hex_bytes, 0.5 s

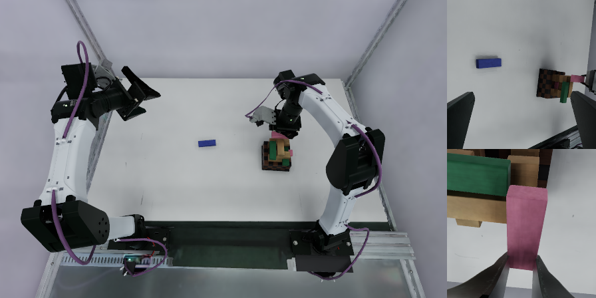R 234 713 455, -8 100 2, 7 -2 100, 23. L -240 553 475, 44 51 74, 69 -72 9, 92. Camera 852, -1 88 48, 100 1 0

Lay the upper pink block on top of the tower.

7F580381D83383B821DB0800800800800800800000
